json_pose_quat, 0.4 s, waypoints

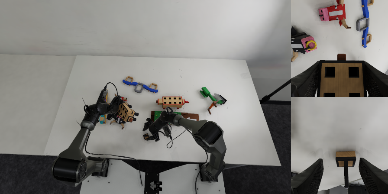R 189 44 25, -21 49 -85, -91 -42 -2, 59. L 306 203 165, 47 -33 -82, 71 -41 58, 63. Camera -81 34 996, 48 3 -88, 4 -100 -1
{"right": {"position": [0.189, 0.044, 0.025], "rotation": [0.156, -0.811, 0.517, 0.226], "gripper": 0.059}, "left": {"position": [0.306, 0.203, 0.165], "rotation": [0.275, 0.828, 0.470, 0.130], "gripper": 0.063}}

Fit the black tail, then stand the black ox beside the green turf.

{"right": {"position": [0.182, 0.045, 0.020], "rotation": [0.153, -0.817, 0.507, 0.230], "gripper": 0.060}, "left": {"rotation": [0.275, 0.828, 0.471, 0.130], "gripper": 0.022}}
